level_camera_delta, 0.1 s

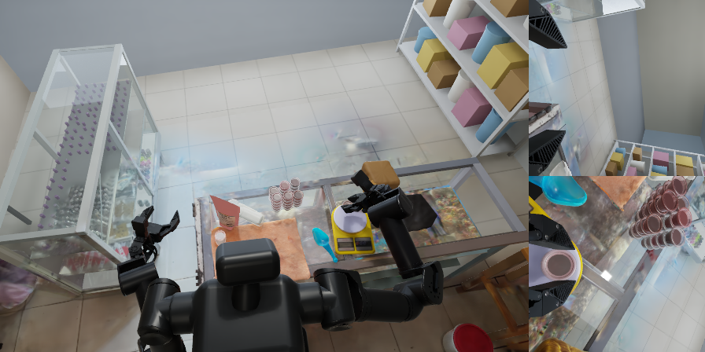R 333 1209 650, -36 86 36, 69 -1 72, 43. L -423 1190 631, 20 27 94, 98 0 -21, 103. Camera 1328, -1 84 55, 100 1 0

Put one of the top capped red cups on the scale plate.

R553516478499510500496
